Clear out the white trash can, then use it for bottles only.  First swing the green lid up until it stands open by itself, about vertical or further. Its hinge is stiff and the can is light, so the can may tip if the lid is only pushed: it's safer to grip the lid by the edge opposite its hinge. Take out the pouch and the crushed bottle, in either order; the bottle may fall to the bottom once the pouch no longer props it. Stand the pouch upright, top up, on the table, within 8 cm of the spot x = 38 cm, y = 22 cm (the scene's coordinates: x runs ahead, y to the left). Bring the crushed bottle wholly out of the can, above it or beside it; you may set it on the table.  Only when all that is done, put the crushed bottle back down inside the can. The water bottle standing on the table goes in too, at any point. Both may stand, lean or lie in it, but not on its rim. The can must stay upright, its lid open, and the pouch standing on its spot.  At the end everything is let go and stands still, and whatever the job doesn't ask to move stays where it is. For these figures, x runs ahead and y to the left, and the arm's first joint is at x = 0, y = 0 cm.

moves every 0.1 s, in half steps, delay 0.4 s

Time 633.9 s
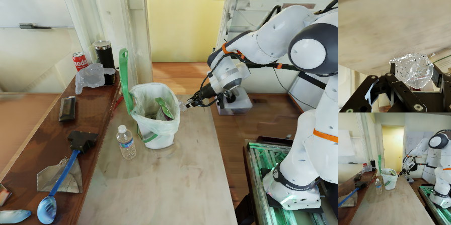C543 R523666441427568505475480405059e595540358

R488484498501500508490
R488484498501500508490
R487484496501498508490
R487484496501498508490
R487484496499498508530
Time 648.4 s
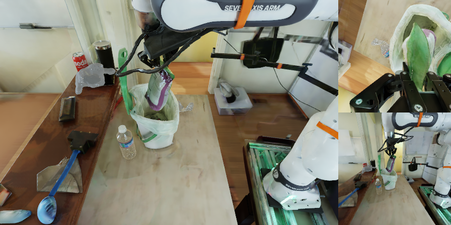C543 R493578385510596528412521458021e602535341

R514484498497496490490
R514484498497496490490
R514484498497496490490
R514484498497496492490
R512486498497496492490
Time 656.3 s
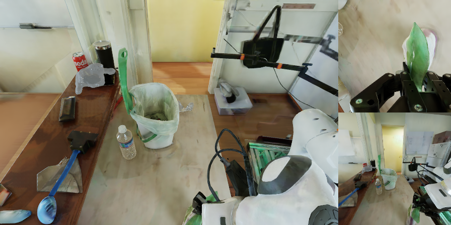C543 R520642294467588534567547442020e637535325

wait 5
R502502502500500500540
R502502502500500500540
R502502502500500500540
R500498500500500500540
R496492497498500500538
R493490495498500500530
R493488495498500500521
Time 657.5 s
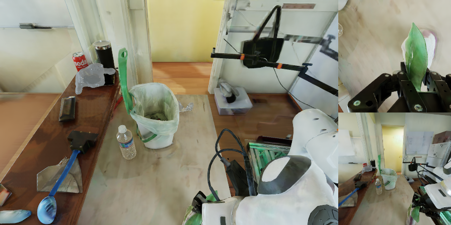C543 R521643295468588534567547442041e637535325

R495488493498500500513
R495488493
R495488493
R495488493
R495488493
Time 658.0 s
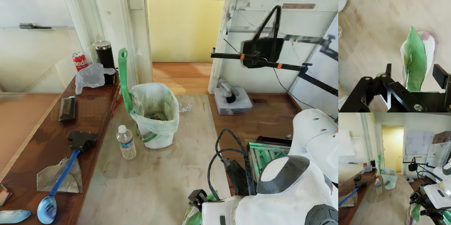C543 R521643295468588535567547442075e637535325

R495488493
R495490493
R497494494
hold
R513462488
R521426479
R535392491498502500505
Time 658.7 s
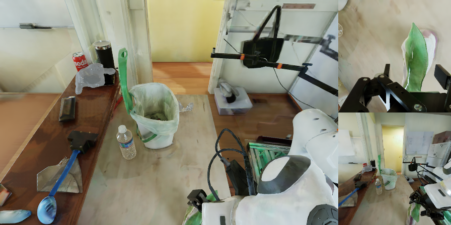C543 R520642294467588534567547442075e638535325

R547372508496504499505
R550390542494506499505
R547414568492508499500
R543440585492510499500
R537470570494506497500
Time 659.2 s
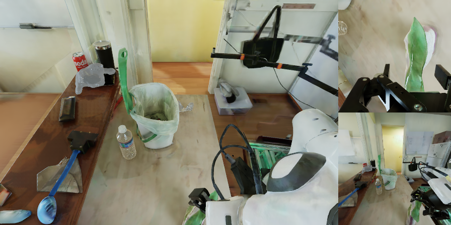C543 R521631292466588533564547440080e644536326

R538486574494506497500
R536494578491506495500
R538494588489508495500
R534496572491506495500
R534500574490506497500
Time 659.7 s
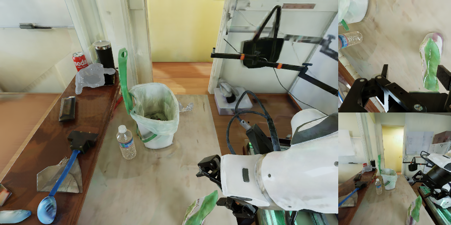C543 R525616304464588532558547434081e658541330

R533504578490506497500
R532506591488508500500
R526508573490506499500
R522510578490506499500
R519514580490506501500
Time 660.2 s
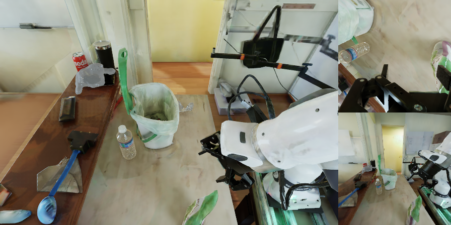C543 R527614318465589530553545428081e665545333

R514516591488508502500
R512516575490504503500
R510518577490504503500
R509520582491506505500
R508524592491508505500
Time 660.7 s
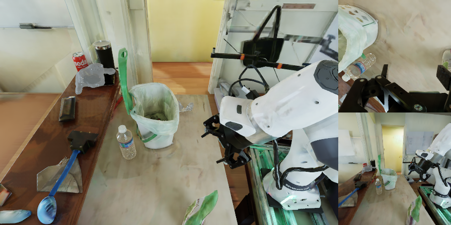C543 R530614333466590527546541421081e671549334

R506522578492506503500
R506524580492506503500
R505526582492506503500
R506530592491508505500
R506528574494504503500
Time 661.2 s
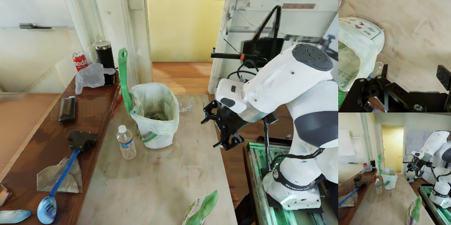C543 R531616348465591523538536415081e674551332

R506530576492506503505
R502532578492506503505e485488512
R502536591490510503500e478480515
R500536575492506501500
R498540577490506501500
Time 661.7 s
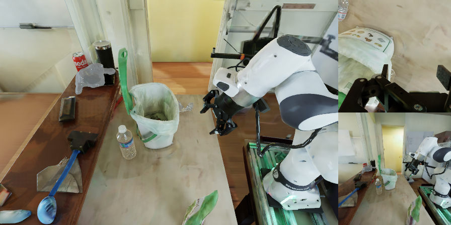C543 R532619362463591520531532410081e674551331

R496542579490508501500
R498546591490510503500
R498540577492508501500
R498542579492508501500
R497542581492508501500
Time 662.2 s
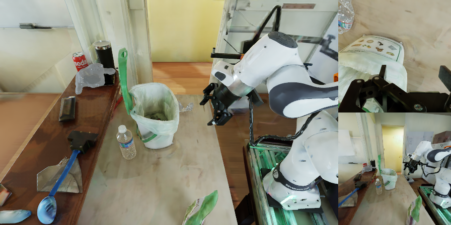C543 R532622376461590517522527406086e672550332

R496544593490510501500
R496538579492508499500
R495542581490510499500
R491544584488510500500
R490548592486512502500
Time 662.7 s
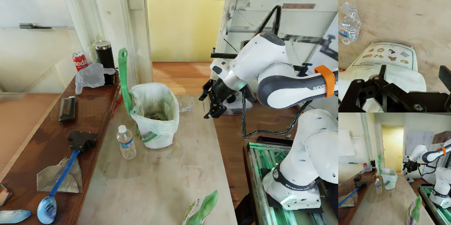C543 R532627389458590514513521403086e666546335

R490542574488508502500
R486544575488508502500
R484546575486510502500
R483550585484512504500
R485544573488508502500
